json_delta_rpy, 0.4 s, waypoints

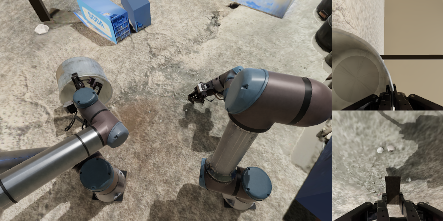R 482 -84 69, 5 67 -74, -100 7 0, 27. L 400 464 305, 83 55 -2, 2 1 100, 4. Camera -154 32 944, 52 2 -85, 5 -100 1

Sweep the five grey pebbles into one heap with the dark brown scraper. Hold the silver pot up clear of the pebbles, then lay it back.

{"right": {"position": {"x": -98.5, "y": 168.8, "z": -4.1}, "rotation": {"roll": -6.9, "pitch": -0.9, "yaw": 22.3}, "grip": 0.00}, "left": {"position": {"x": 0.0, "y": 0.0, "z": -0.3}, "grip": 0.00}}
